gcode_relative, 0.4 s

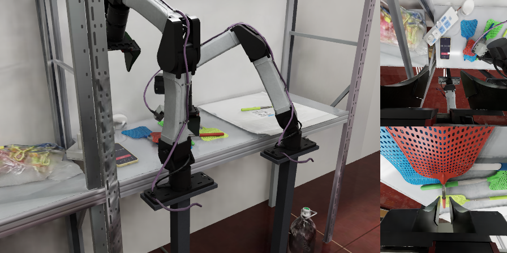R 266 -11 32, 0 -3 -100, 92 -40 1, 24. L 279 281 303, 47 2 -88, 1 -100 -2, 87. Camera -787 749 580, 76 -53 -38, -57 -82 0

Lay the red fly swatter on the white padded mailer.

T1 G91 G1 X-0.1 Y0.0 Z-0.8 A0.0 B0.0 C0.0 S24.3
